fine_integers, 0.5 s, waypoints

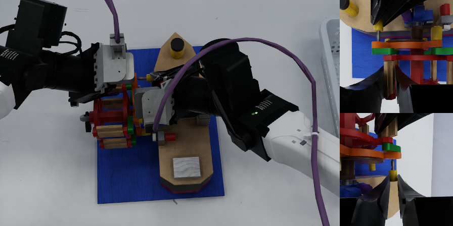R 352 31 149, 33 84 -43, 71 7 70, 12. L 334 103 151, 18 -75 -64, -98 -8 -17, 13. Camera 4 4 860, 37 0 -93, 2 -100 1
35180,3090,14899,-12882,-21739,-15733,1223,33377,10288,15072,17665,-17621,9975,1347

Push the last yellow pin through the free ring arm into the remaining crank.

35200,4152,15873,-12418,-21804,-16456,0,33376,10287,15073,17674,-17615,9978,0
